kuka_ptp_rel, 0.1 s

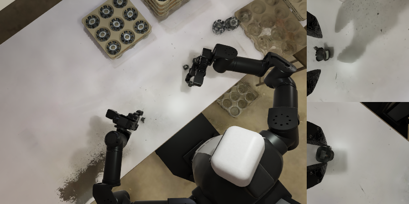R joints -42 -56 52 -105 9 5 88, 378 -210 69, -18 24 -95, 82 57 -1, 34. L joints -61 56 -75 -97 167 22 73, 401 187 53, -9 -22 -97, 49 -86 15, 64. Camera 341 126 1141, 9 -7 -99, -63 -78 0

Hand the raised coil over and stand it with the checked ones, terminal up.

R: PTP_REL {A1 -0.74, A2 -0.13, A3 1.12, A4 -0.10, A5 3.35, A6 -1.03, A7 -0.06}
R: GRIP(0.0)
L: GRIP(64.3)
